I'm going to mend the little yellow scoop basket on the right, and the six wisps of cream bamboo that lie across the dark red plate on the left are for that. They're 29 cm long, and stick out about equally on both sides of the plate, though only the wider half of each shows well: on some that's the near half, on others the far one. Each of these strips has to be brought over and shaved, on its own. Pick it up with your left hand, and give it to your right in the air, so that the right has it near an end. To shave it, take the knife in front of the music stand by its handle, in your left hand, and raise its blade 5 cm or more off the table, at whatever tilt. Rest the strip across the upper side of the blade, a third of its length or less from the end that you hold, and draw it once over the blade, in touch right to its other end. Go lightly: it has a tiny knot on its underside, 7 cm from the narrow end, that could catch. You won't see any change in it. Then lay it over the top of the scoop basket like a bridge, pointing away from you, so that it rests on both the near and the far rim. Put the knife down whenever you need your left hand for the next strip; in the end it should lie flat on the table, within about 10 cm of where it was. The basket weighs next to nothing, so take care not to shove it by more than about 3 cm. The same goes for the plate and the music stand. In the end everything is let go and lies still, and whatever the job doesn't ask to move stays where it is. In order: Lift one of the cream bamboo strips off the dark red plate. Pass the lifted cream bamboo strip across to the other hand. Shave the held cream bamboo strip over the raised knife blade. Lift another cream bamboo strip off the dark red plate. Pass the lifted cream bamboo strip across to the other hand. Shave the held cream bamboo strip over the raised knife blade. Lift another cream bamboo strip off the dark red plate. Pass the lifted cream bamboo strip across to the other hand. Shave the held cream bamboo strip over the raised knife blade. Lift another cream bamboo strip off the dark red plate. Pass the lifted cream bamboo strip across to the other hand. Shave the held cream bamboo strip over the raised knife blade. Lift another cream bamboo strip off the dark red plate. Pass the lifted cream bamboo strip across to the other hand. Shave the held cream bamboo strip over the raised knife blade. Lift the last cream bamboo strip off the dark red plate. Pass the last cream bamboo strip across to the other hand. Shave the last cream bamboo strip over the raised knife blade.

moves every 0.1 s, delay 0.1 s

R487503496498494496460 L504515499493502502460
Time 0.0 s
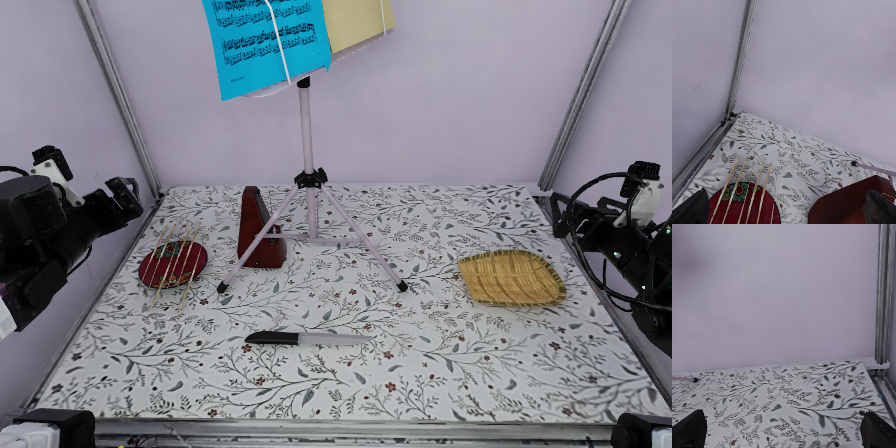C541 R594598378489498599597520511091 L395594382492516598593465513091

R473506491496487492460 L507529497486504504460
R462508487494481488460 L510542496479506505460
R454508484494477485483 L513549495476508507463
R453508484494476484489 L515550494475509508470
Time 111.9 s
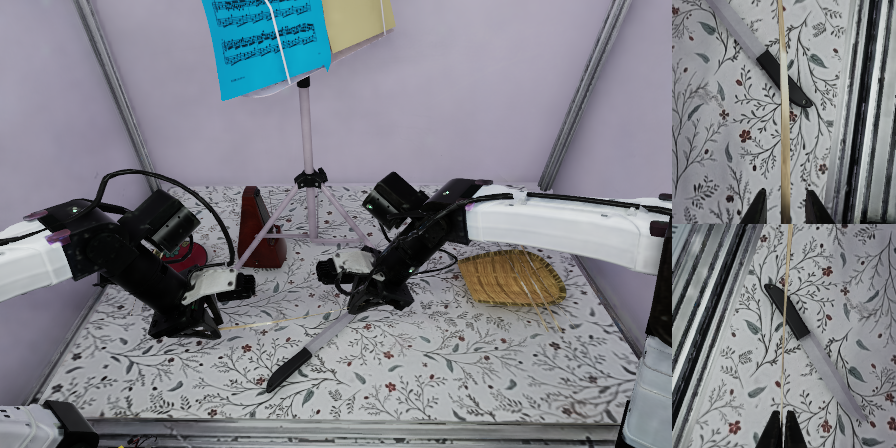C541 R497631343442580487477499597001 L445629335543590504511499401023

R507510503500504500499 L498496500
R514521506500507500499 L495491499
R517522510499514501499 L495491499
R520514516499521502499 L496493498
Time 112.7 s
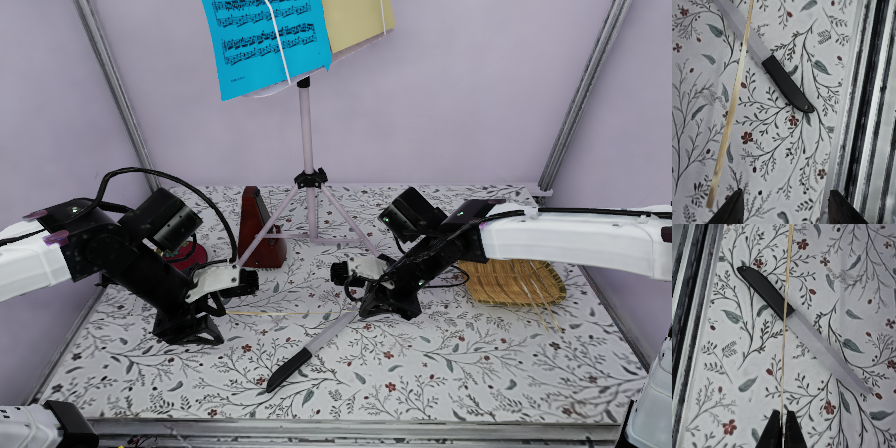C541 R503637347440580498497499600001 L447630334543590507517499401051

R511499517499522502499 L527532509502471495500
R511499517499521502499 L529530514504469494500
R511498516500518502499 L530532515503468494500
R511498514500517502499 L530533515503468495500
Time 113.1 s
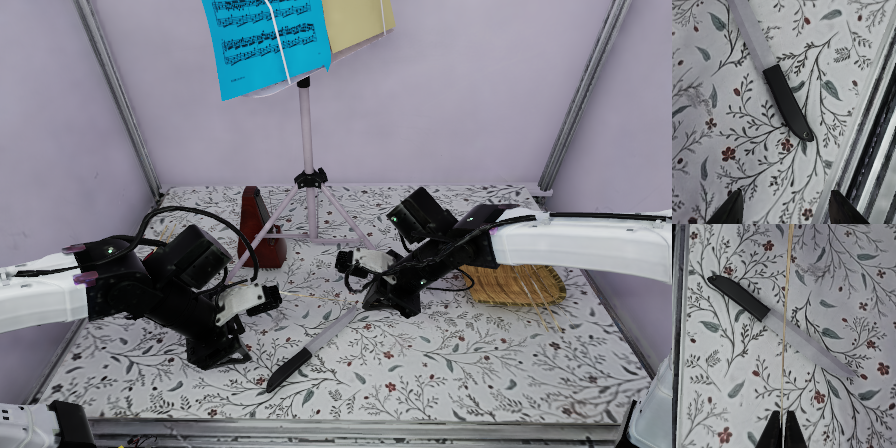C541 R504637351439579508514500599001 L455640333541590516537499407051

R511497512500514502499 L531533516504468494500
R510497510500513502499 L530534517504468494500
R509497508501510502499 L526534519504474494500
R508498507501508502499 L520531520504479495500
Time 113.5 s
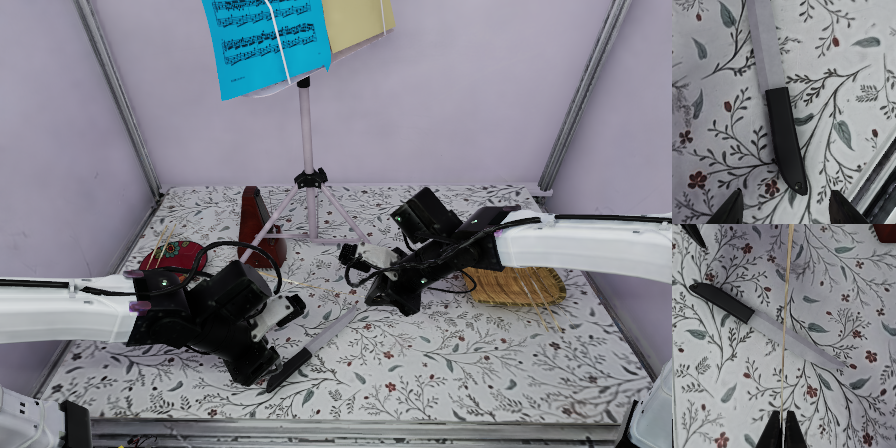C541 R505637353440579514524501597001 L465651335537589526559499420051

R507498506501506502499 L515526519505485495500
R507498505501505501499 L510517514505490496500
R507498504501505501499 L507515511504494497500
R507499504501504501499 L505514509503497498500
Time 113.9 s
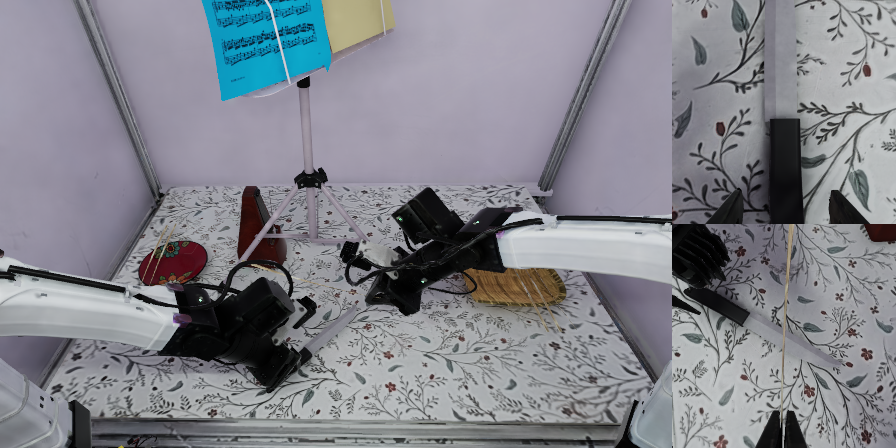C541 R506637354440578517527501596001 L470658339536587533570498429051

R506498503501503501499 L503515508503498500500
R503498503 L500515507502498501500
L499514507
L499513507
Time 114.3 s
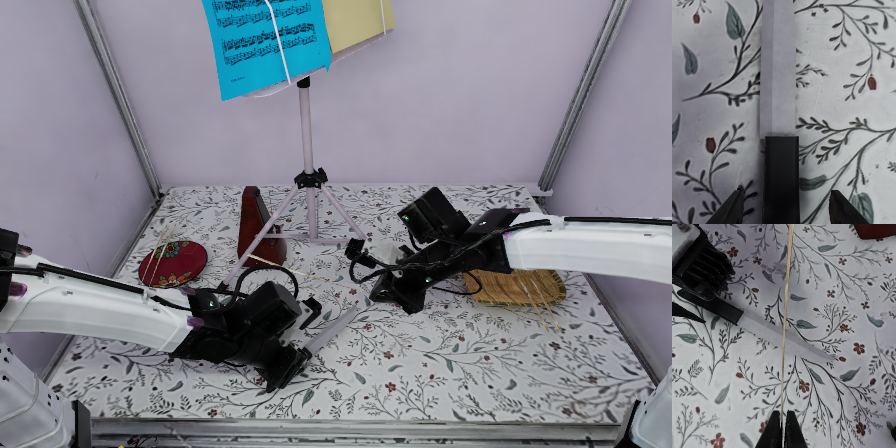C541 R507636355440577519530500595001 L472662340536587533571498429051

L499512507
L499512507
L498509506
L497507505
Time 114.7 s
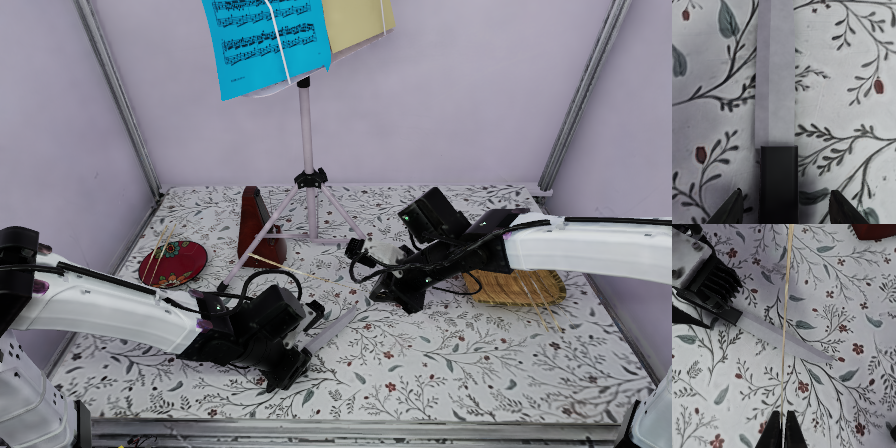C541 R507636355440577519530500595001 L473664341536587533571498429051

L496505505
L495504504
L494504504
L494504504
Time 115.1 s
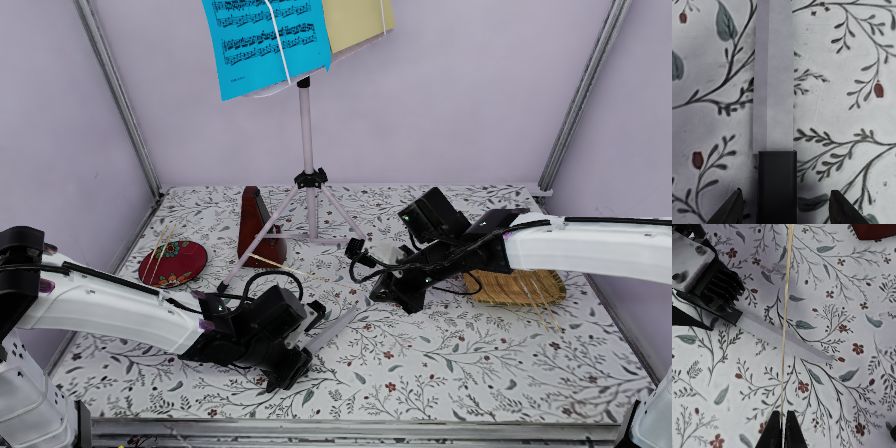C541 R507636355440577519530500595001 L474664341537587534571497429051

L494505503
L494505502
L496504502
L498501501
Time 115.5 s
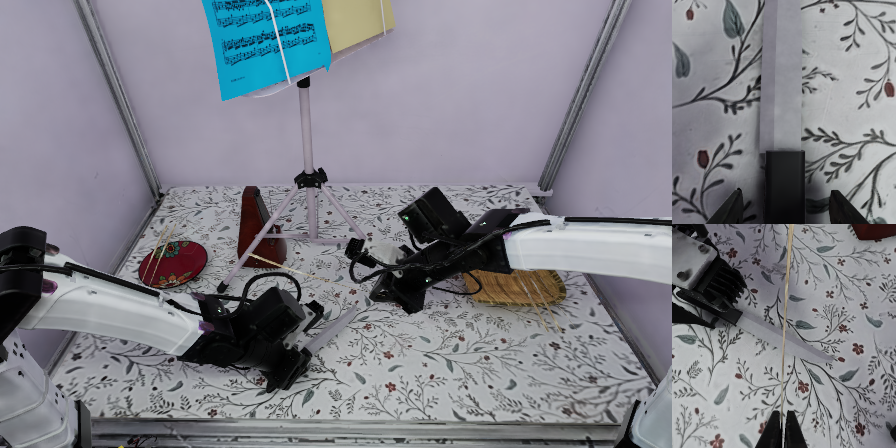C541 R507636355440577519530500595001 L473665342536587535572499430051

hold
hold
hold
L500500499500501500460
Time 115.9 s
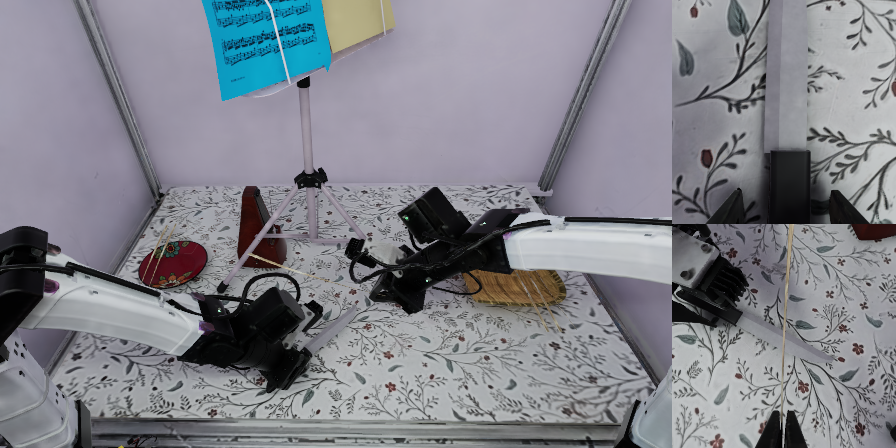C541 R507636355440577519530500595001 L472665342535587535572499431051

L500500499500501500460
L500500500500501500463
L500500499500501500477
L500500499500501500477
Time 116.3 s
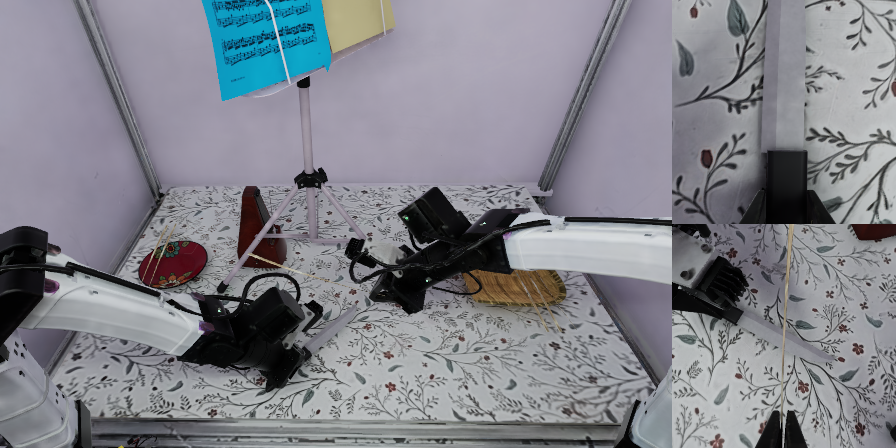C541 R507636355440577519530500595001 L472665342535587535572499430024

L500500499500501500477
R500502500 L502485498500499500490
R500503501 L504470496
R500503501 L504468496
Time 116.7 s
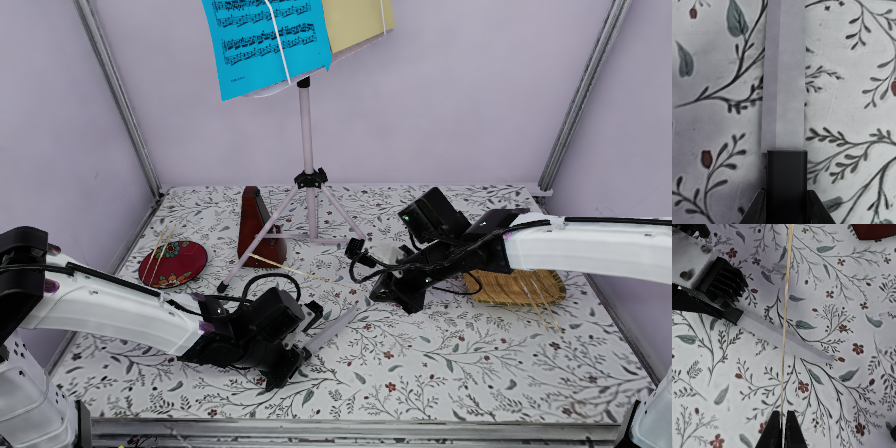C541 R507636355440577519530500595001 L472665342535587535571500430024

R500504501 L512457494501495498490
R500504502 L520452490501491497490
R500504502500499499499 L522453487501490497490
R500504503 L521451487500488496490
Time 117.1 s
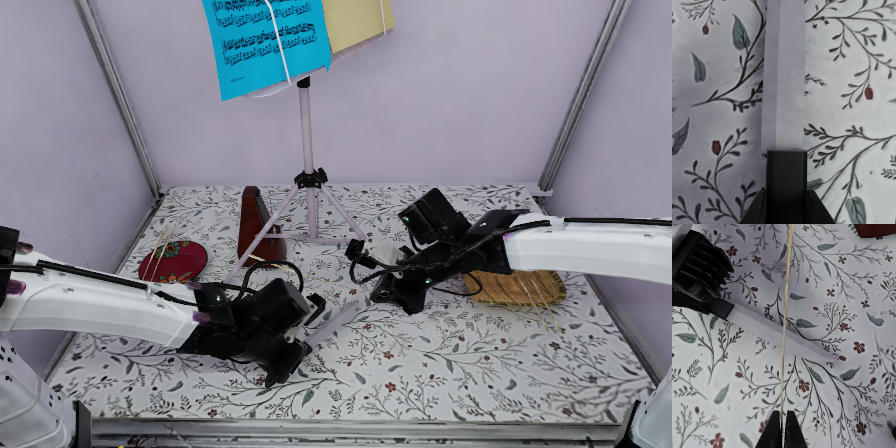C541 R507636355440578519530500595001 L475657340533587536573501431024

R500505503 L515454489500487497490
R500505504 L511457490500487498490
R500505504 L508464492501489498490
R500506504 L504469495501492498490
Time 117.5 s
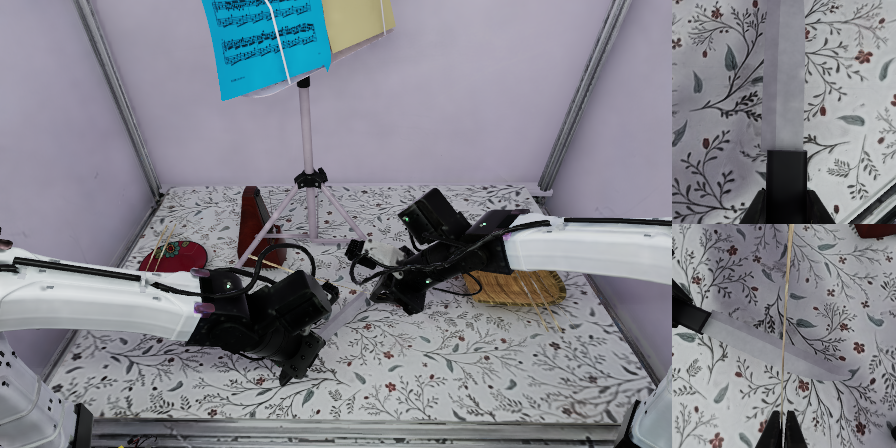C541 R507636355440578519530500595001 L481646337532587538578499437024

R500507504501499499499 L500473497501493499490
R500507504 L501473499501494499490
R500508504 L504471499501496497490
R500510504 L505475499501497497490
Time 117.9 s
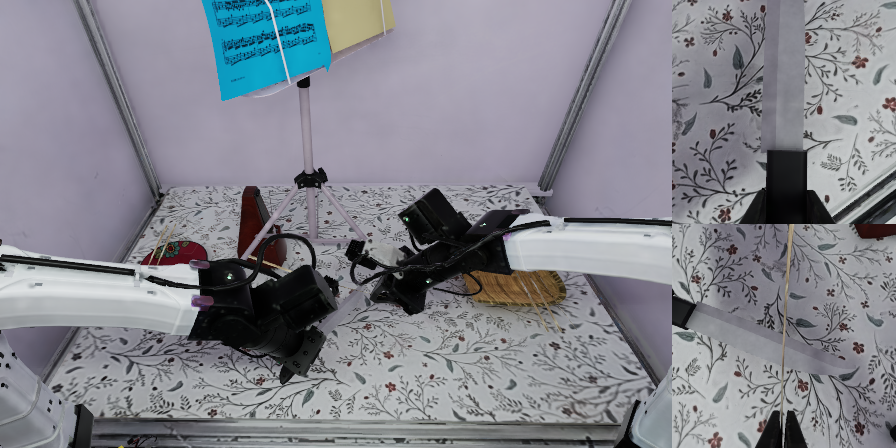C541 R507637355440578519529499596001 L480642336528588539580500441024

R500513504 L503480498502497497490
R500515504 L503482498502497497490
R499513505 L504483499502497496490
R499512505 L505483499502498496490
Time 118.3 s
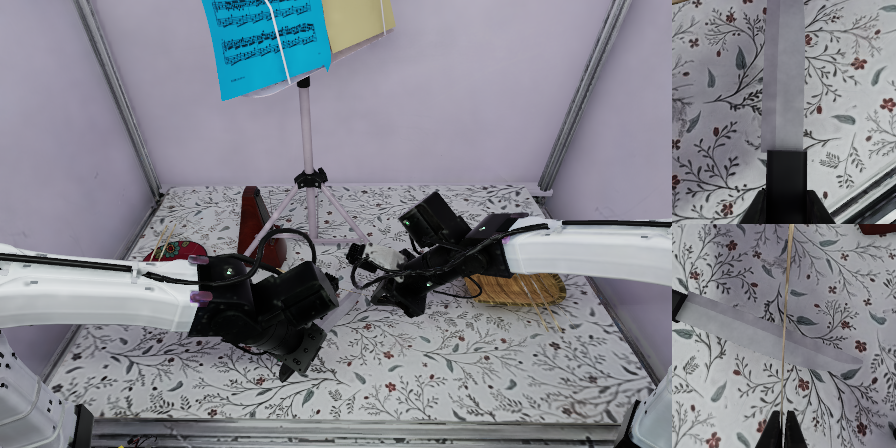C541 R508638355440578519529499596001 L480641336527588539581501441024

R498511505 L506482500502498496490
R499510505 L506483500502498496490
R499509505 L504486500502499496490
R499508505 L501492500
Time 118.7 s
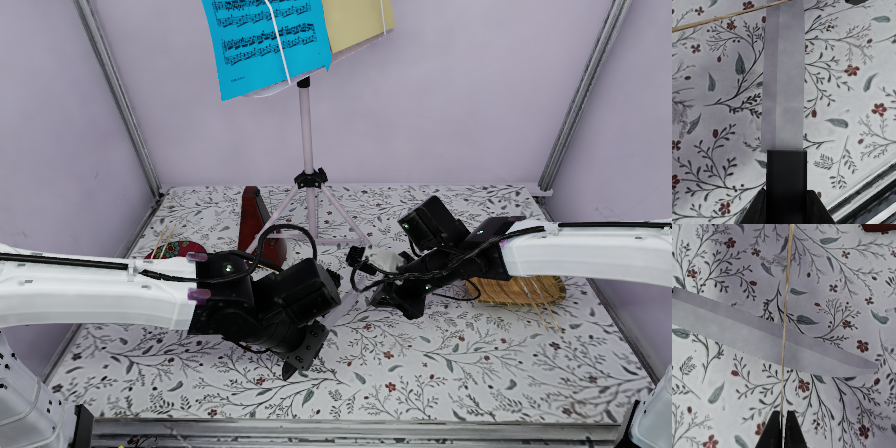C541 R508640355440578519529499596001 L482638335529587540582500442024

R499507505 L499498500
R500508504
R501509503
R501508503
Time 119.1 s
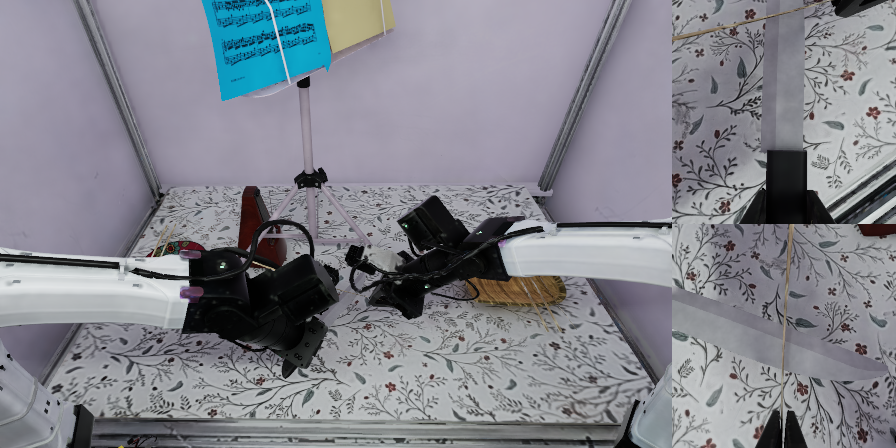C541 R507640355439577520529498596001 L481636335529586541582499443024

R502507502 L501501501
R503506501 L502501501
R504505500 L503500501
R504504500 L503500502
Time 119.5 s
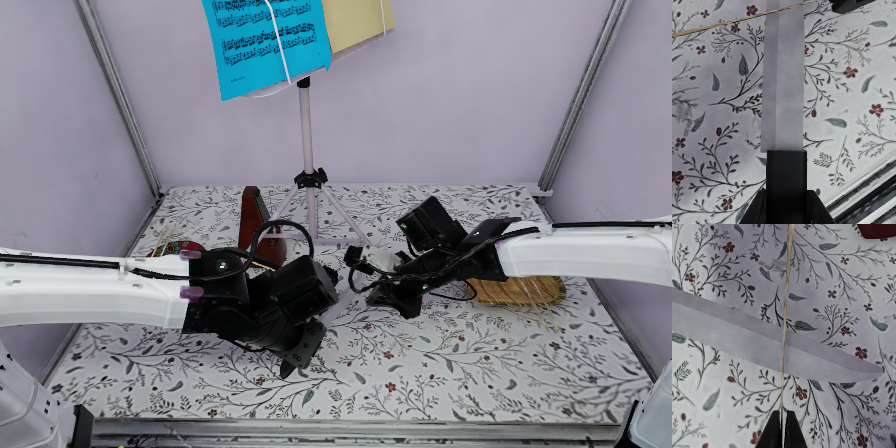C541 R506640356438576519528498596001 L481637335529587540582500443024

R504504500 L503500502
R504504499 L503500501
R503504499 L503500501
R503503499 L503500501
R503503499 L503499501
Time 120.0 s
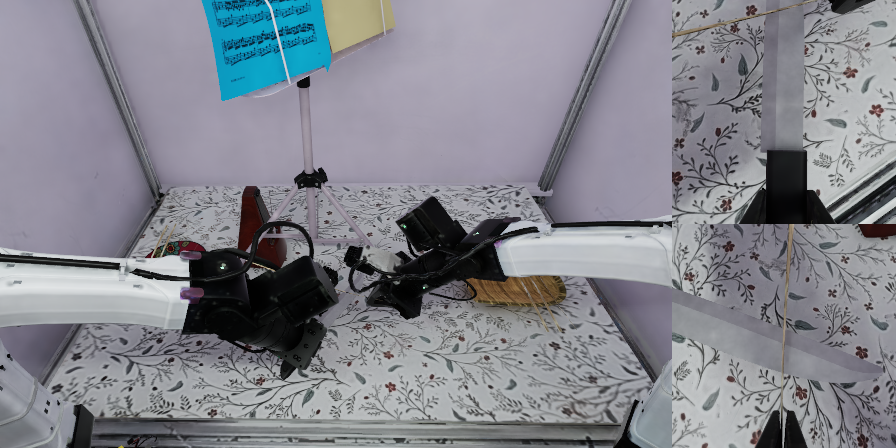C541 R506641356439577519528499596001 L481637335529587541582499443024

R503502499 L502499501
R503502499 L502499501
R503502499 L502499501
R502502499 L502499501
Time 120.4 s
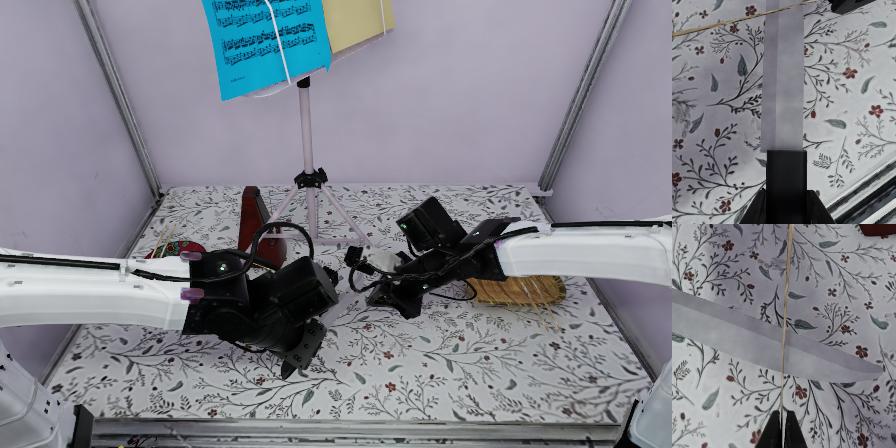C541 R507641356439577519528499596001 L481637335529587541582499443024

R502502499 L502499501
R501501499 L502499501
L501499501
R503501499 L501499501
R505502498 L501499501
R511503495 L501499501
R516504493
R524505490
R529506488
R533507484 L497500502
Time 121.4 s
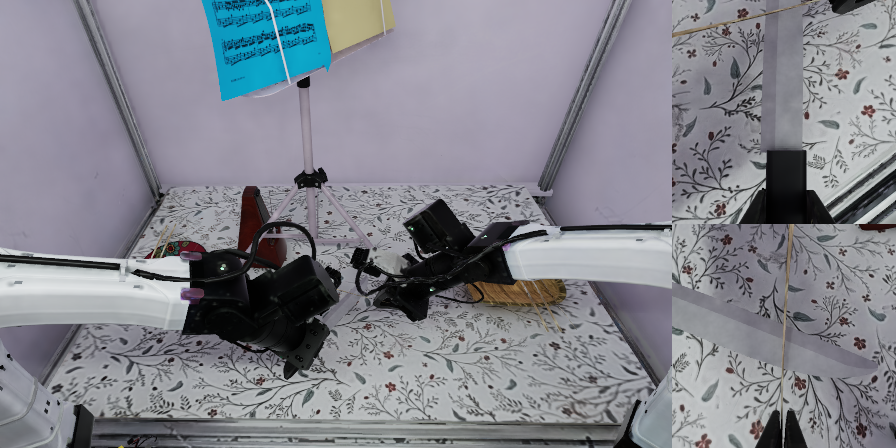C541 R510641355439577520529498596001 L482637335532586539581497441024

R534506481 L496500502501497502490
R535504478499497500499 L495500502501497502490
R535503477499496501499 L495500502500497502490
R534503476499496501499 L496500501
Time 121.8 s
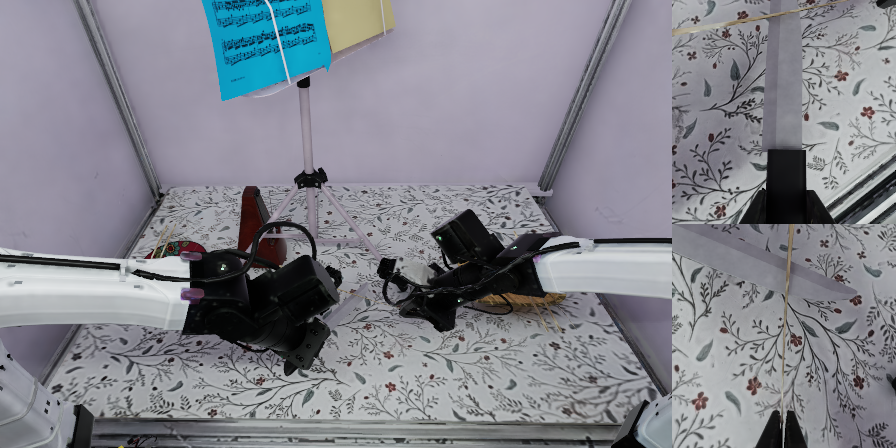C541 R523645352443579522533498594001 L482637335532586540581498441024

R532504474499495502499 L497501500
R531504474499494502499 L498501499
R529503474500493502499 L498500499
R528502475500493503499
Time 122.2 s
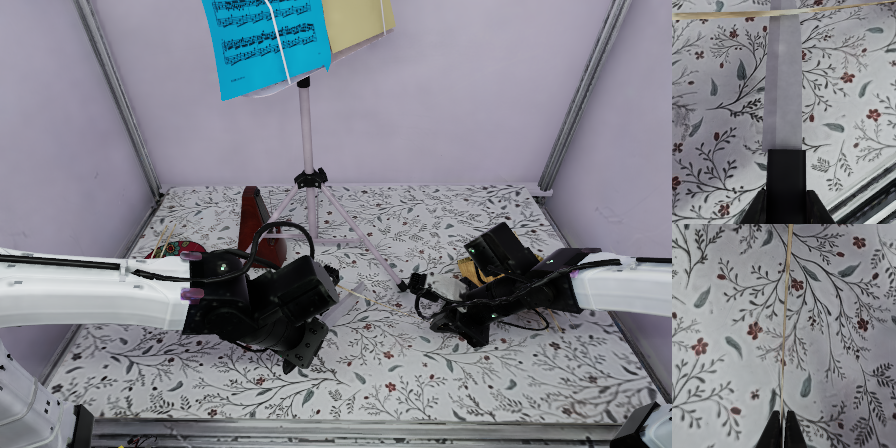C541 R536649347447582521534498594001 L482636336530586542582499443024

R528502475500493503499 L500501497
R527503476500493503499 L501502497
R526503477500493503499 L500504497
R525503477501493503499 L500504497
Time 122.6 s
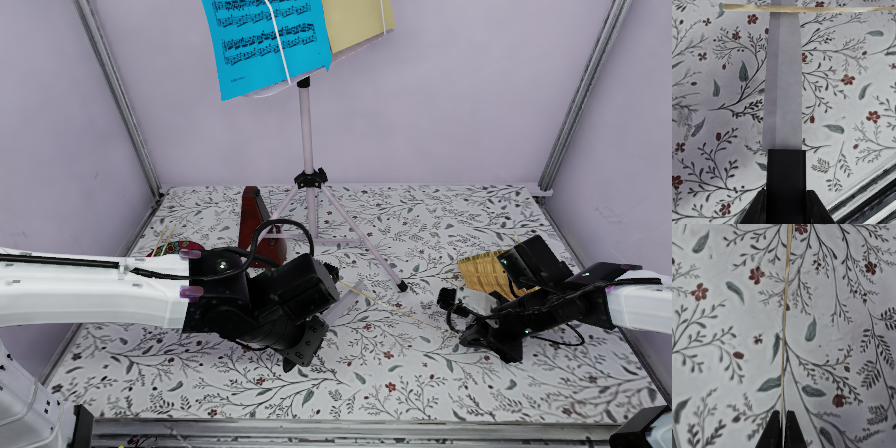C541 R549652341450584520535499594001 L482636336530586542582499443024

R524503478501492503499 L500504497
R524503478502492504499 L500504497
R523503480502492504499 L500503498
R521503481503492505499 L500503498
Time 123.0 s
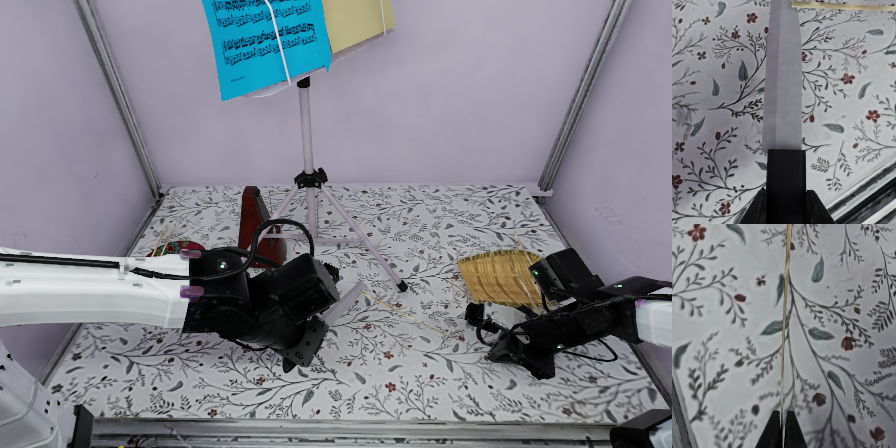C541 R562657335454587517536500593001 L482636336530586542582499443024

R517500484504491507499 L500503498
R510491492505495507499 L494515503502504499490
R505483498505499506499 L488528508505508496490
R498480502506500506499 L485532509506509496490
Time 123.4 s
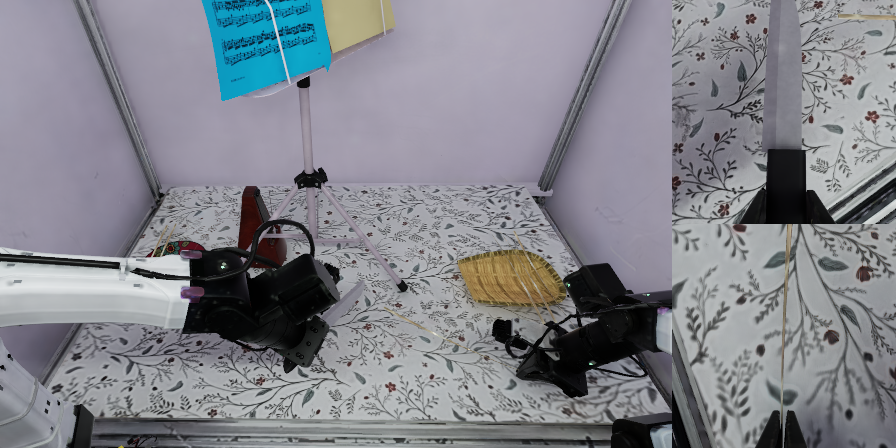C541 R571659330456589515537503593001 L482638336531585542582499442024

R495476508505504504499 L482530511507510495490
R494473514506506503499 L493516513509511491490
R494470518506508502499 L497512512510511489490
R494471520508508502499 L498510510508510491490
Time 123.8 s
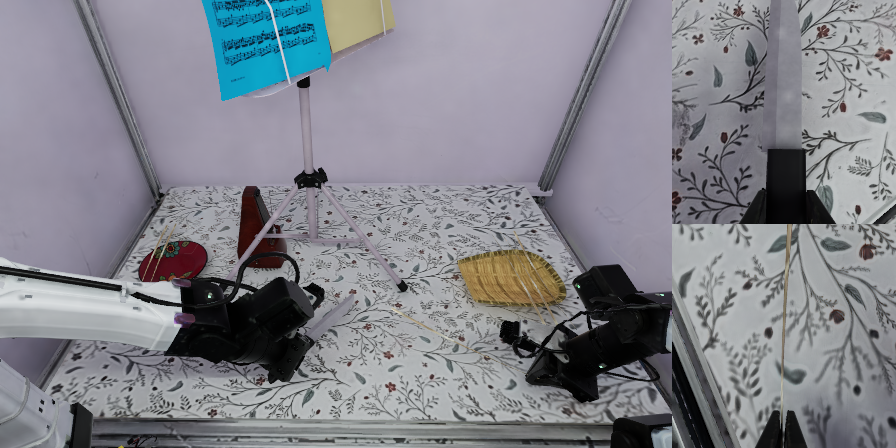C541 R573657328459590514543505590001 L474650339534584543578501437024

R493472518507508502499 L501508508507508492490
R493474517507507502499 L503506506506507493490
R492474518507506503499 L502506504505506494490
R492475519508505503499 L500507502504505496490
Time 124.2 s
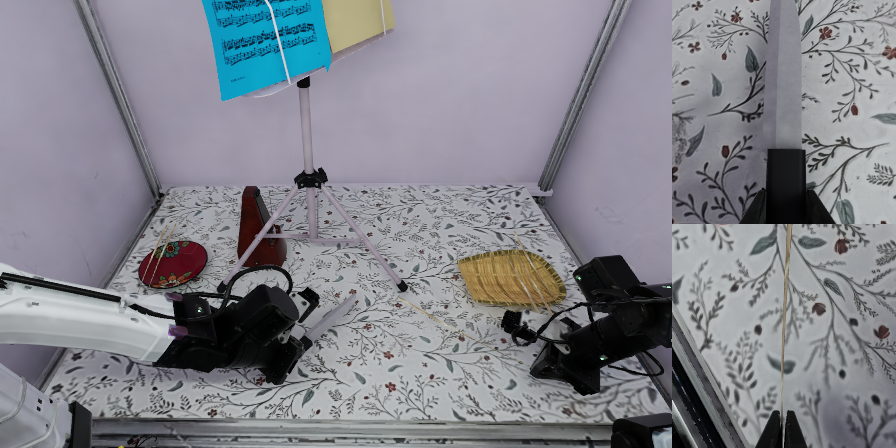C541 R575654329464592516550505586001 L474654341540580545574500433024

R491476518508504504499 L498508502503504497490
R491477518509504504499 L497510502502504498490
R490476518509504504499 L496512501502504498490
R490477518509503504499 L495513501501503499490
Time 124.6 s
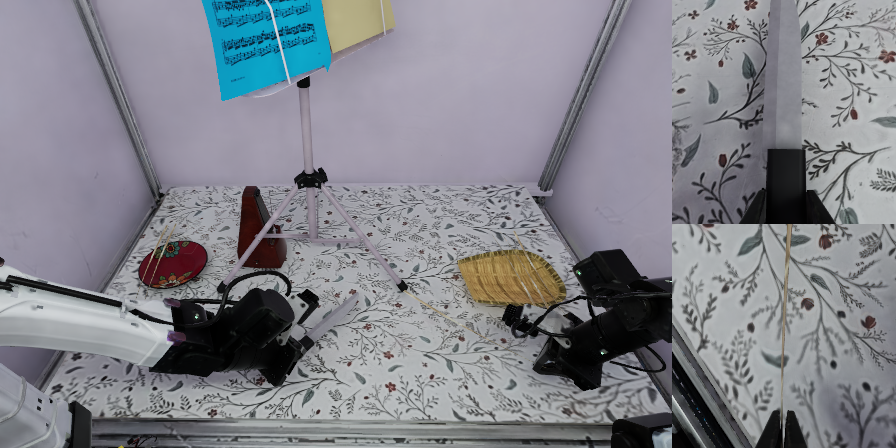C541 R576653329467593517556505583001 L474655342544577546573500431024

R489477518510501505499 L495511499501503499490
R489479517510500506499 L496508499
R488480516510499506499 L497506499
R488480517510499506499 L496506499
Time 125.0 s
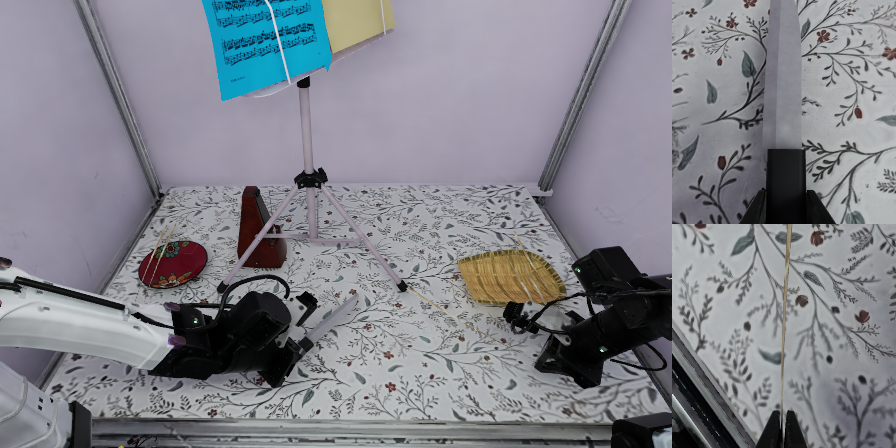C541 R576652330469594517558504581001 L474656342545576546572499431024

R487480517511498506499 L496506499
R488482516510498506499 L495506499
R490488512508498505499 L498503499
R492493508504499504499
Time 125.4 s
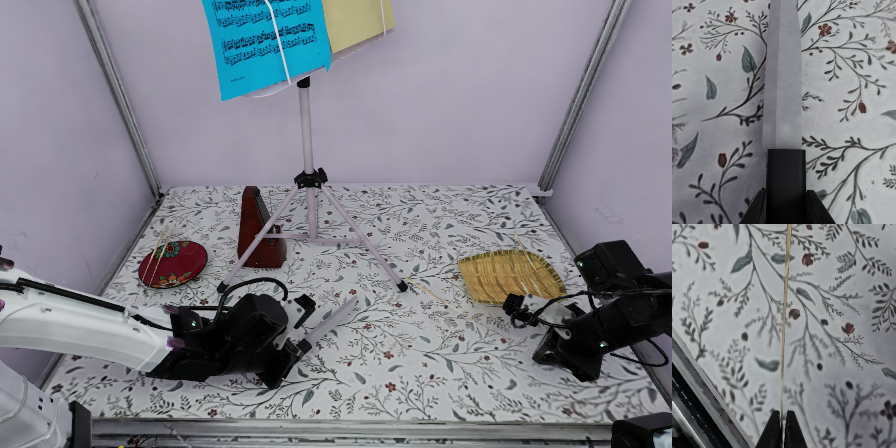C541 R575648332468592522558501581001 L473658342546576546571500430024

R495497505502499503499
R497498503
hold
hold
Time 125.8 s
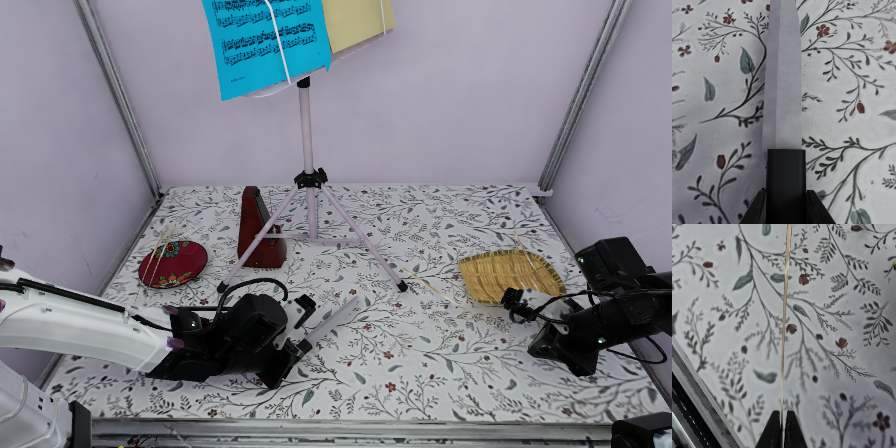C541 R573647334464590525557500582001 L473658342546576546571500429024

hold
hold
hold
hold
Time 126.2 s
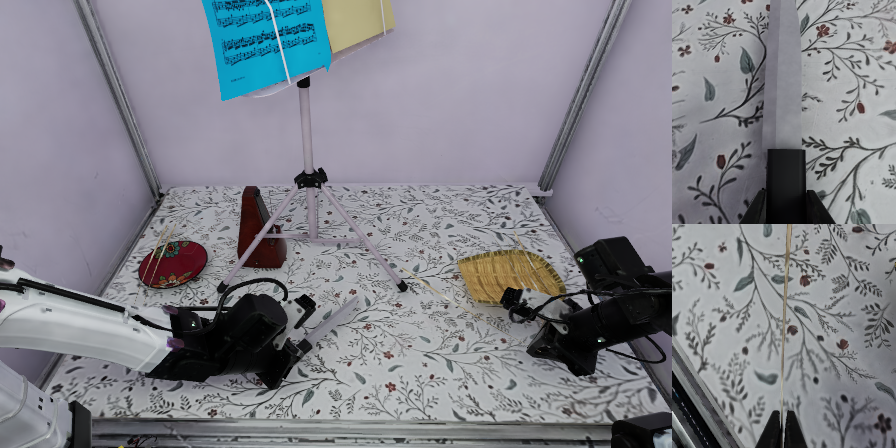C541 R573647334464590525557500582001 L473658342546576546571500429024

hold
R502501503500503499499 L499512499
R504501506499507499499 L499523499
R506501509499510499499 L499525500
R508501512499512499499 L501518500
R509502513500514499499 L505504502501500498515
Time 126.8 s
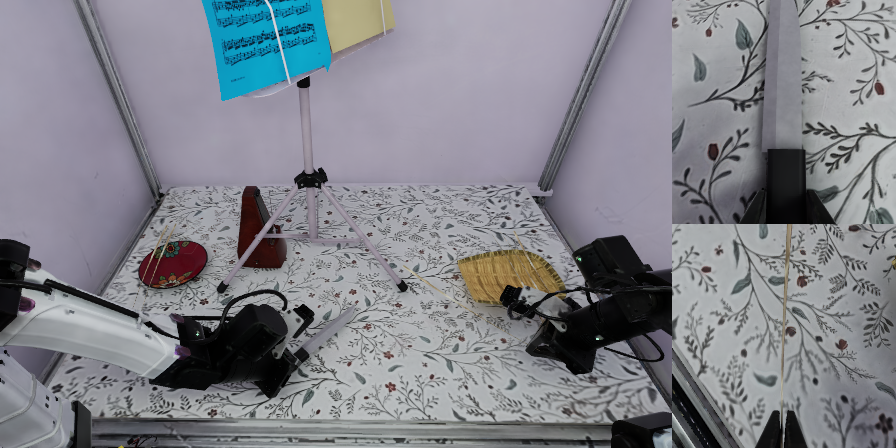C541 R573647335464590525560502580001 L471664341544578545571500429024

R511502514500515498499 L505499502501500498515
R512502515500516498499 L503500501500500499514
R513503515500516497499 L501502500
R513503516500516497499 L500501500
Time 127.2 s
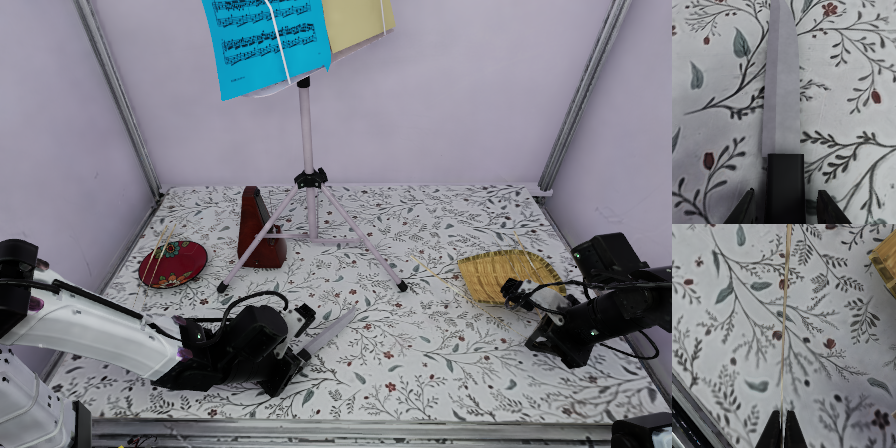C541 R574648338467590527569503573001 L473664342547576546571499429037

R513502516500516497499 L500499500
R513501515501515497499 L495485498499497501500
R513501514501515497499 L491471496498494502500
R512501513501513498499 L488459495497491502500
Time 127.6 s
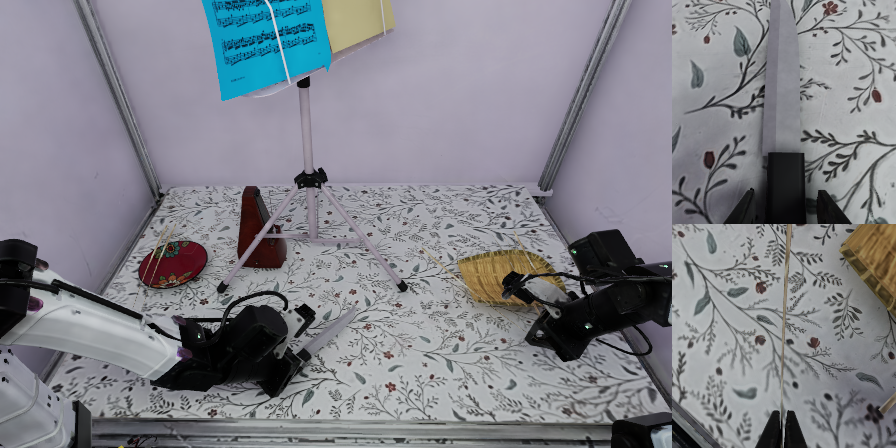C541 R575648341471591530576503565001 L471663341545577545571500430037

R512502512501513498499 L478462504497487501500
R512502512500513498499 L465478510495485503500
R511502512501512497499 L452496512494484506500
R511502512501512497499 L446504516493483507500
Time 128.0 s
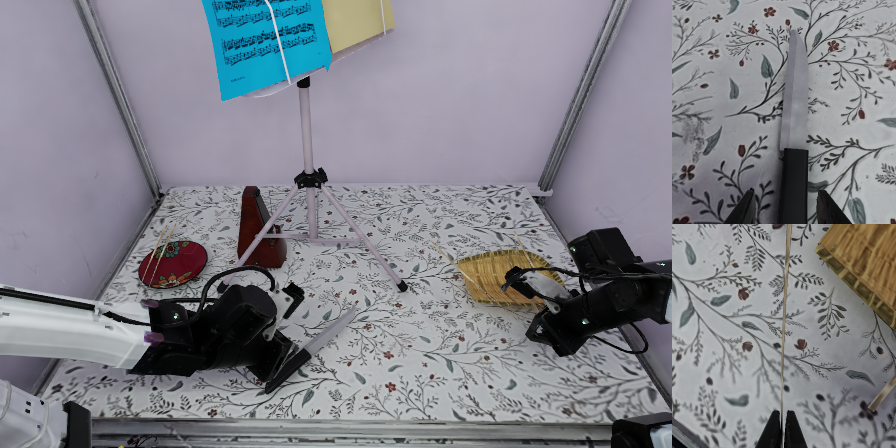C541 R576649343473591531581504559001 L468651343544575549577497436037

R512502512501512497499 L446506514493485506500
R511502512501512497499 L446508512493486505500
R512502512501512497499 L448509511492487504479
R512502513501513497499 L451508509492488504479
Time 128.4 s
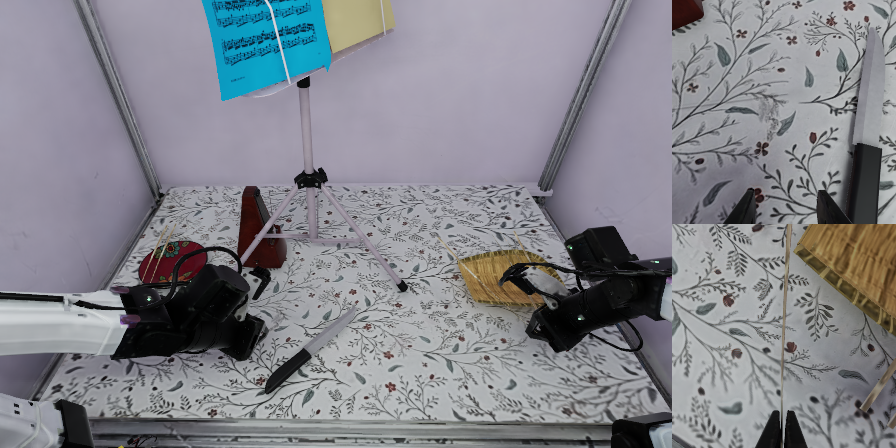C541 R578650345476591532585504553001 L453651351533578553587497451033

R512501512501513497499 L453508509492489504486
R512501513501513497499 L453508508492490505500
R512501512501513497499 L453508508492490504500
R512502512501512497499 L454508507492491504500
